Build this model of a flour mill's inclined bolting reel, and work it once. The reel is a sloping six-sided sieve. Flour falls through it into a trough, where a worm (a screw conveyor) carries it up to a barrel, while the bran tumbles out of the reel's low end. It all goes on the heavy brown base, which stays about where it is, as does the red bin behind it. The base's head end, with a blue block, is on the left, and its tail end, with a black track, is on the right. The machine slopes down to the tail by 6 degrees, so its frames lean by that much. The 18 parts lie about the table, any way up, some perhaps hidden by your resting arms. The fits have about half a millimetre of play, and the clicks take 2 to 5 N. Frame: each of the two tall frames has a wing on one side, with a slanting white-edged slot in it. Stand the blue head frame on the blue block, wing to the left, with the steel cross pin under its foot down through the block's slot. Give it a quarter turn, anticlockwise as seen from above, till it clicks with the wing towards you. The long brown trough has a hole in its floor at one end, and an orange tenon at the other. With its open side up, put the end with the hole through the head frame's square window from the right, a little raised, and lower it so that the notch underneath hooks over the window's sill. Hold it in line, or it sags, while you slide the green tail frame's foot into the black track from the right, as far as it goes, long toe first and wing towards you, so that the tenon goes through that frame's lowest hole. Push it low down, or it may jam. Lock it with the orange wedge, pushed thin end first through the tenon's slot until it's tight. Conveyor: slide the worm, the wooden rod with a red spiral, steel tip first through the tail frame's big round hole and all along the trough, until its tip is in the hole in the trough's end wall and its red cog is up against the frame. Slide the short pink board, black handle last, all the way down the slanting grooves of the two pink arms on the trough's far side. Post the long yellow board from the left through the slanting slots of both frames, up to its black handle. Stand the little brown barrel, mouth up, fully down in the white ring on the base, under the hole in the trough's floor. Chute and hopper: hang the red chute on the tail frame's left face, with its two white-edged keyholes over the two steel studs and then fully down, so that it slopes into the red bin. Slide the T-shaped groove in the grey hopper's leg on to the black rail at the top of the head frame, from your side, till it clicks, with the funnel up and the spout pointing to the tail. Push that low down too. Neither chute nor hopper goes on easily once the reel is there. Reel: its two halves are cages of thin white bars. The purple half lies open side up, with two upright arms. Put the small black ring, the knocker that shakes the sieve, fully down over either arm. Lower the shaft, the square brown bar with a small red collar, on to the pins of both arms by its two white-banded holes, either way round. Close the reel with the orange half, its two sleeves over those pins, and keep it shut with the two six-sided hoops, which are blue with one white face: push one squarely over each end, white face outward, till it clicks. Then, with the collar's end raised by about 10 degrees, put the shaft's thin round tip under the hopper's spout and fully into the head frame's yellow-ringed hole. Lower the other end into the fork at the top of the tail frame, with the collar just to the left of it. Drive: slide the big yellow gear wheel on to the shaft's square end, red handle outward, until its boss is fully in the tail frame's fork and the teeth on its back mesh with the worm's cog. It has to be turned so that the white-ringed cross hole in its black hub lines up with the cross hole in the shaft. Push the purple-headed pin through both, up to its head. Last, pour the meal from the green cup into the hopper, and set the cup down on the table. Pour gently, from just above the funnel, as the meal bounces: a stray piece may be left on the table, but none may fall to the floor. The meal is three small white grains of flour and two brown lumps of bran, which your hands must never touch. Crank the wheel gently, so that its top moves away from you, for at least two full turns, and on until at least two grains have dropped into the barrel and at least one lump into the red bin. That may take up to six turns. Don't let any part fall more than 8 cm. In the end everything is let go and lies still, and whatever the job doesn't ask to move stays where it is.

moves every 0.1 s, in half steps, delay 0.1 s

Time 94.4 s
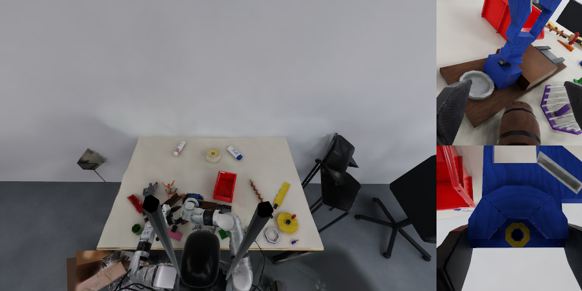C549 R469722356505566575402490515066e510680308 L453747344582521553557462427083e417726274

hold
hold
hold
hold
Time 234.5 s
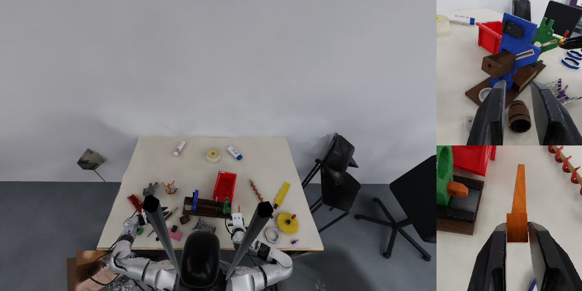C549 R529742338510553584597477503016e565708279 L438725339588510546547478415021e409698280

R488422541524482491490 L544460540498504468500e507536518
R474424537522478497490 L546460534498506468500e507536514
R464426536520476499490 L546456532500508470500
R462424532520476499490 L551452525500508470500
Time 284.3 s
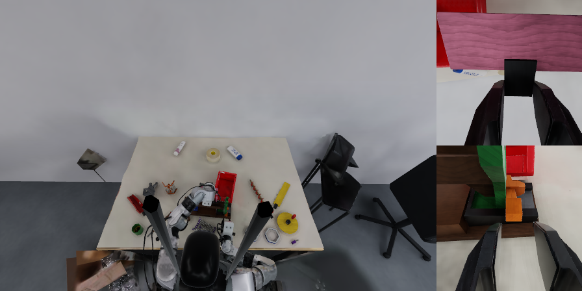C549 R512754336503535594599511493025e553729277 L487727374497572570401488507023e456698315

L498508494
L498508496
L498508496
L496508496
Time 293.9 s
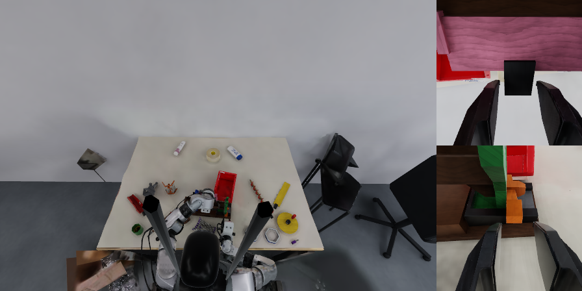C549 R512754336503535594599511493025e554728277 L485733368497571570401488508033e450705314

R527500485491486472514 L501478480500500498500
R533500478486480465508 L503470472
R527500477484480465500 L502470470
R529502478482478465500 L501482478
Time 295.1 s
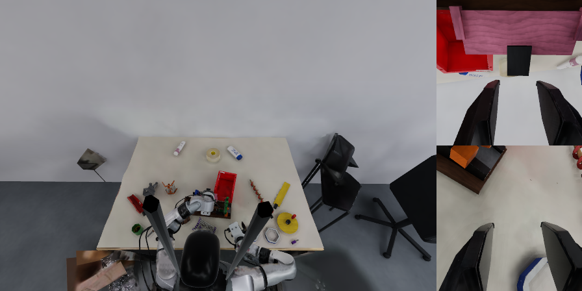C549 R531755329500558581583455532038e566703277 L486727363497571571401488508033e448702314

R570516532467486478500 Le490478501
R560510531473492485500
R560496535476498493500
R564486539474502499500
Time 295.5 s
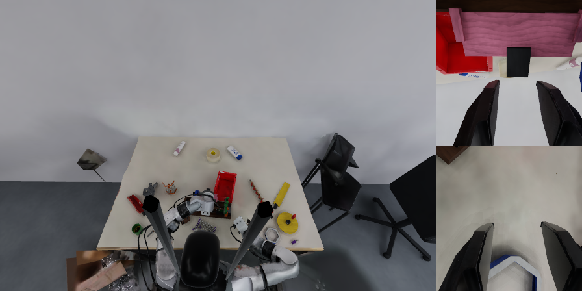C549 R539757334499571570575455548038e567697278 L486727363497571570401488508033e447701314

R579476550472506501500
R556482533482508501500
R561472519482512501500 Le494480500
R563460511480514501500 Le494480500
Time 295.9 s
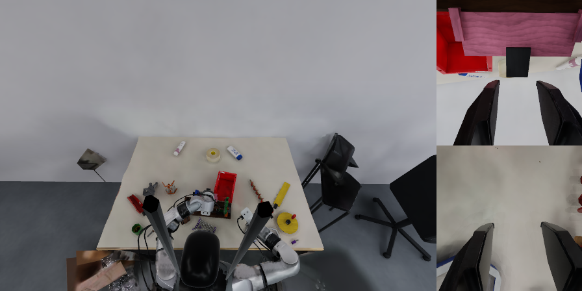C549 R548755339499581559576463553038e566693279 L486727363497571571401488508033e447700314

R579446514478518501500
R582452502476524499500 L500506498
R588456492478528495500
R576466490482526493500
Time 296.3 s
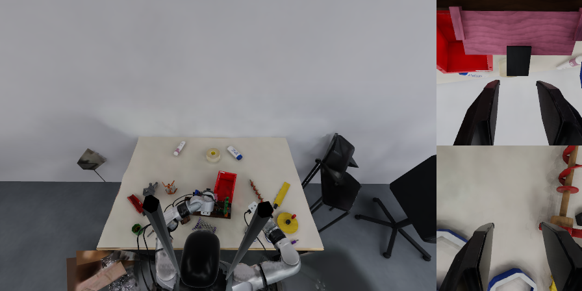C549 R559747339504589546581470550038e565690281 L486727363497571571401488508033e446698314

R570484494483528489500
R562500501483528489500 Le496482500
R554506501483526489500 Le496480500
R548506504489522487500
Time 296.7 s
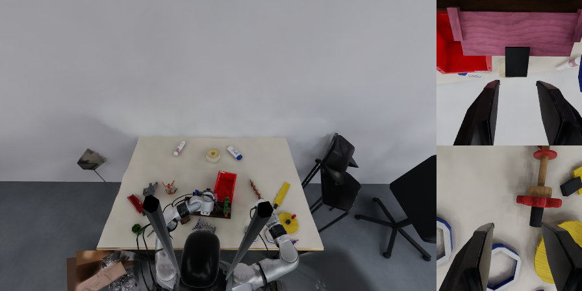C549 R568747338514593534585471543038e564690284 L485727363496571571401488507033e446697314

R538508504493516486500
R528508507495512488500
R526504509497512490500
R524502509497512490500
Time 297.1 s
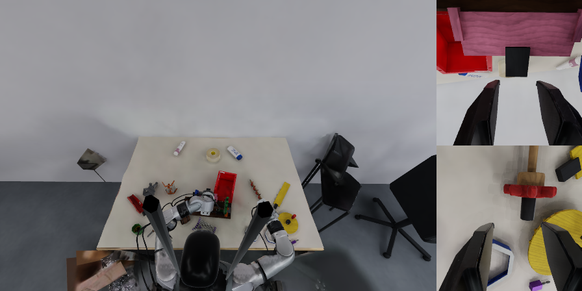C549 R571750338522593528586468540038e562692288 L486727363497571570401488508033e445696314

R524500509497510490500
R522502509499510490500 Le500484500
R520498507500508492500e494512508 Le500482500
R514494505502508496500
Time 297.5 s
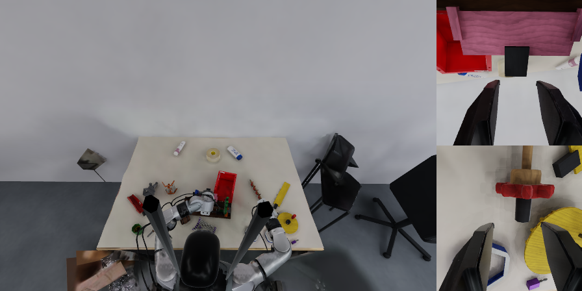C549 R573753339528593524585464539038e561693291 L485727363496570571401488507033e445695314

R512488505504506498500 L502504500
R508486508506506500500
R508490506
R508492504
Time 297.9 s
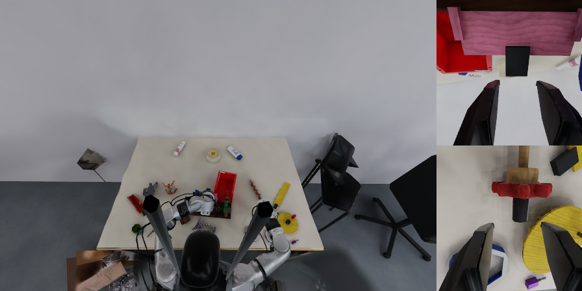C549 R574752339529593524585464538038e561694291 L486727363497571570401488508033e445694314

R506494504
R504494502
R504496500
hold
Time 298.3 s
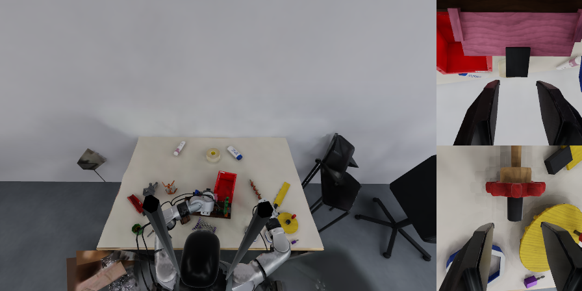C549 R575751339530592525586463536038e561694291 L486727363497571570401488508033e445694314

hold
hold
R500514506
R505530510498500500500
R509540512
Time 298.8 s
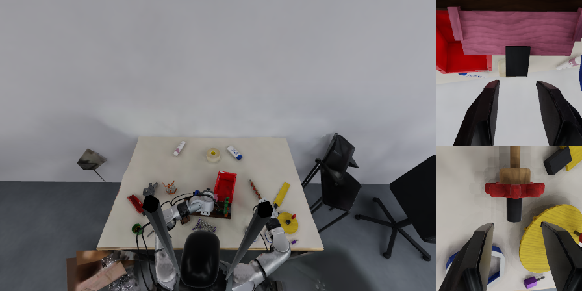C549 R575753340529592525586464535038e560695291 L486727363497571571401488508033e445694314

R514538507
R516530503
R512526501
R508518500
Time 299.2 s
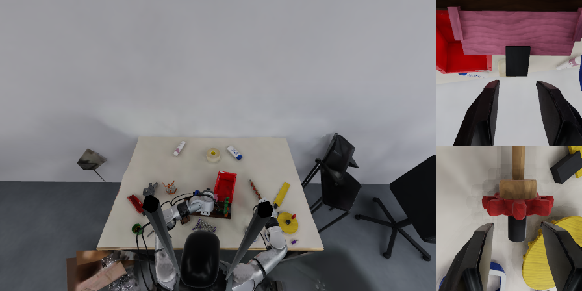C549 R576758342529592525586464535038e559698293 L486727363497571571401488508033e445694314

R504512498
R504506496498500498462
R502506496498498498462
R502506496498498498476
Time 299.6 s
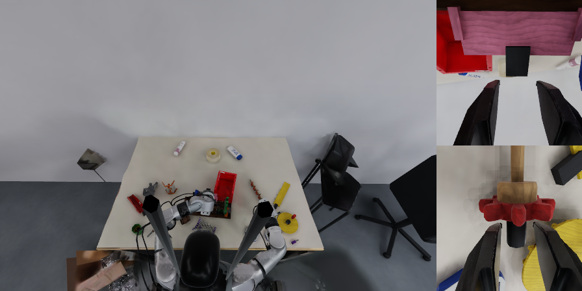C549 R577759342529592525586463535016e558699294 L486727363497571571401488508033e445694314

R502506496498498498485
R502506496498500498485
R502506494498500498485
R502496494
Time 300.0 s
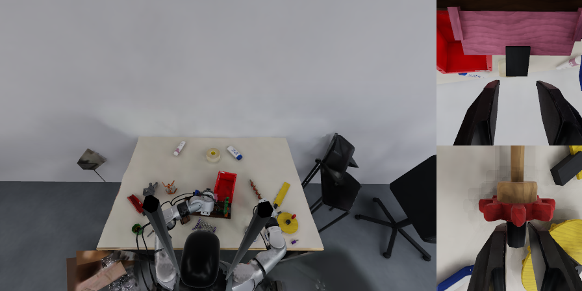C549 R577759342530592526586463535016e558698294 L486727363497571571401488508033e445694314

R500484496
R502470494
R502458498
R502466502
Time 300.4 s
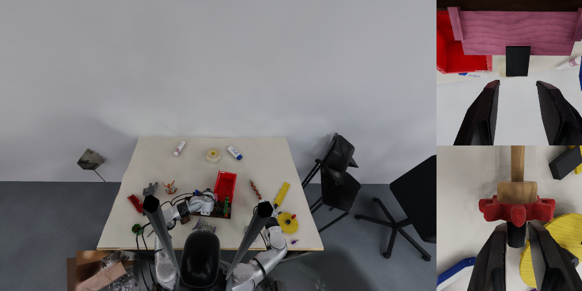C549 R577755341530592524586463535016e559697293 L486727363497571571401488508033e445694314

R500482504
R498492504
R500492506
R498492506
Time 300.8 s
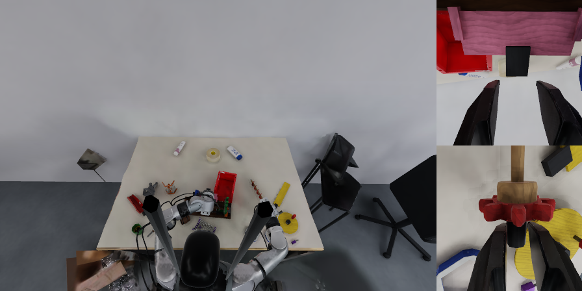C549 R577754341530592524586463536016e559696293 L486727363497571571401488508033e445694314

R498492506
R498494504
R500496504
R500496502
hold
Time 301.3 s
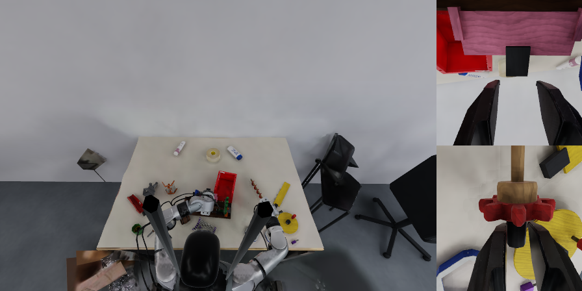C549 R577753341530592524586463536016e559695293 L486727363497571571401488508033e445694314

hold
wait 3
R511460515510488495490
R524418531517478489490
R532390532523466483490
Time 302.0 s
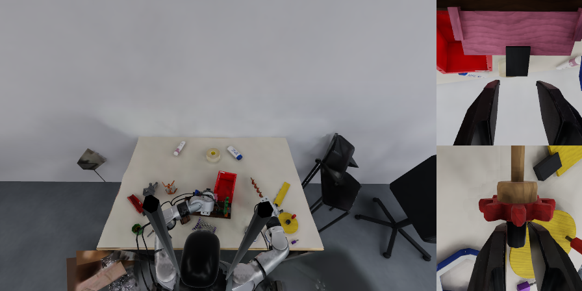C549 R580746344531590531583459537016e560692291 L486727363497571571401488508033e445694314

R525392525519462481490
R522398509515460481490
R518404499511458481490
R517420483505456482490
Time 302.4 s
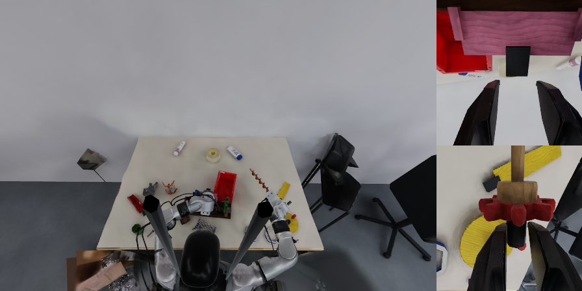C549 R585726347531582549569446547016e563685282 L486727363497571571401488508033e445694314

R515432475501454482490
R521464473497452488490
R527490477496452494490
R540526490504462504490
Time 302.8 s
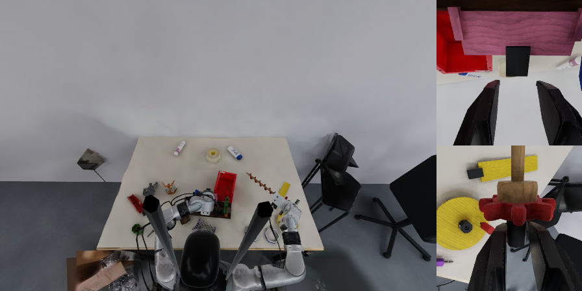C549 R589717342523579557550441563016e566682274 L486727363497571571401488508033e445694314

R550546501514474509490
R551552509521484513490
R534552508528484503490
R524556501536484492490
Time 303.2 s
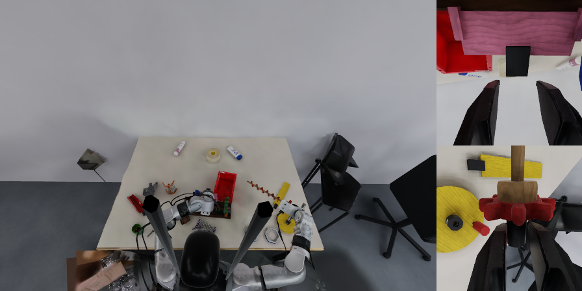C549 R597726342512575566544437564016e566685274 L486727363497571571401488508033e445694314

R496562506531478488490
R475562519526472491490
R469548522518474495490
R468550510510476495490
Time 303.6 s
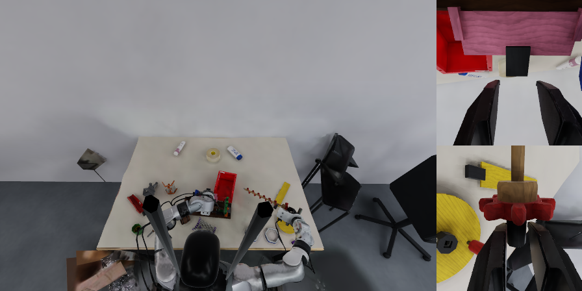C549 R593738345504563577530425559016e567691276 L486727363497571571401488508033e445694314

R466550506508476498490
R460556506506474498490
R478536501504484500490
R486526497502488500490
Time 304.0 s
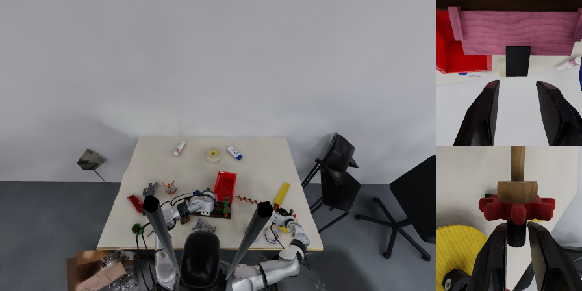C549 R586746347492560580521423560016e566697279 L486727363497571571401488508033e445694314

R486526493500490500490
R478532493498490500490
R486526491498492500490
R488526491498494502490
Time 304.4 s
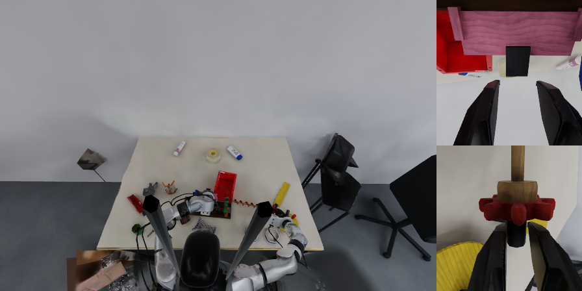C549 R582749347486559580517422560016e565700281 L486727363497571571401488508033e445694314

R490522493498494502490
R496516494
R496516494500496500490
R496520492e498518496
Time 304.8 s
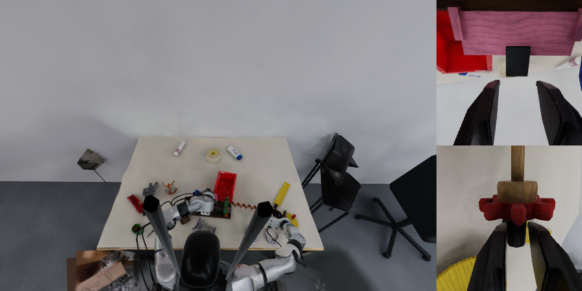C549 R579752347482559579515422561016e565702282 L486727363497571571401488508033e445694314

R496518492498496500490
R502506496
R504502498
R508504494
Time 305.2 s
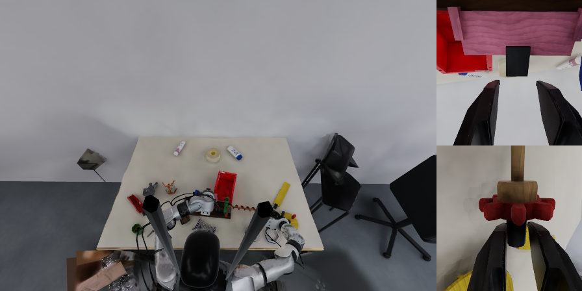C549 R578753347480559578513422562016e565704282 L486727363497571571401488508033e445694314

R508504494
R506506494
R506506494
R506504496
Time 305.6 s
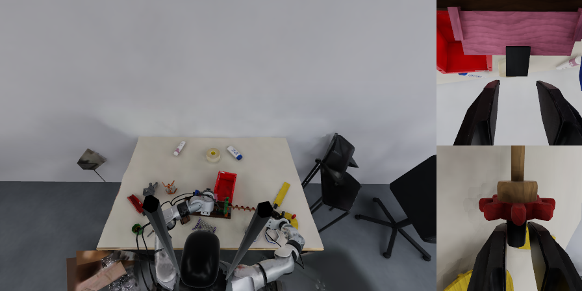C549 R578754346480559578513423562016e565704282 L486727363497571571401488508033e445694314

R506500498
R504500498
hold
hold
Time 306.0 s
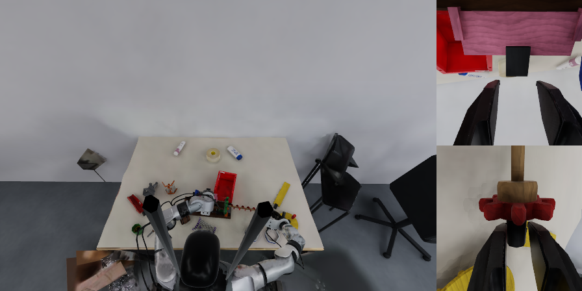C549 R578754346480559578514423562016e565704281 L486727363497571571401488508033e445694314

hold
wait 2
R498500500
R494500500
R490500501
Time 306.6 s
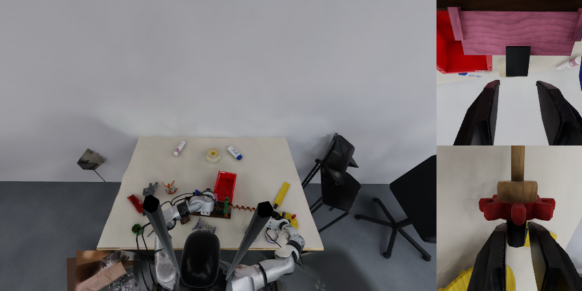C549 R578754346481559578515423562016e565704281 L486727363497571571401488508033e445694314

R486500503
R484500505
R484500505502498502490
R482498505
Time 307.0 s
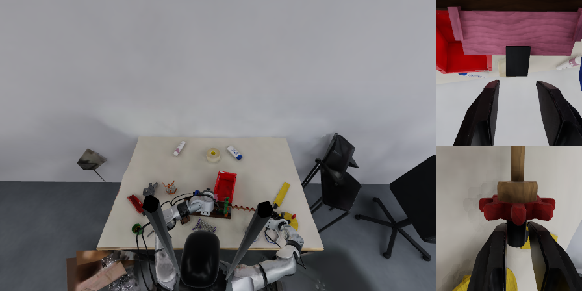C549 R576754346481559578515423562016e566702280 L486727363497571571401488508033e445694314

R480496505
R482498503
R484498503
R484498505
